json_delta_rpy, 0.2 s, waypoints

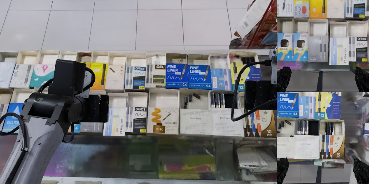R 316 -258 206, 44 -1 -90, -2 -100 0, 94. L 294 205 178, 44 1 -90, -1 -100 -1, 93. Camera -16 19 846, 47 6 -88, 3 -100 -5

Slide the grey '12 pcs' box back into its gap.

{"right": {"position": {"x": -0.1, "y": 0.0, "z": 0.0}}, "left": {"position": {"x": 1.8, "y": -1.1, "z": 2.7}, "rotation": {"roll": -0.3, "pitch": -0.4, "yaw": 0.0}, "grip": 1.00}}
